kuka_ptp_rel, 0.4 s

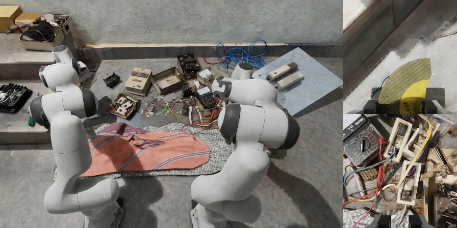R joints -21 11 8 -124 -2 135 43, 541 -387 208, 0 0 -100, -18 -98 0, 17. L joints 10 40 13 -85 -9 124 23, 667 516 166, -1 1 -100, 74 -67 -1, 46. Camera -179 -43 1141, 56 -1 -83, 2 -100 3

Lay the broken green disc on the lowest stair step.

R: GRIP(18.6)
L: PTP_REL {A1 4.05, A2 1.04, A3 -0.18, A4 2.96, A5 -0.38, A6 -1.84, A7 6.75}
L: GRIP(42.5)
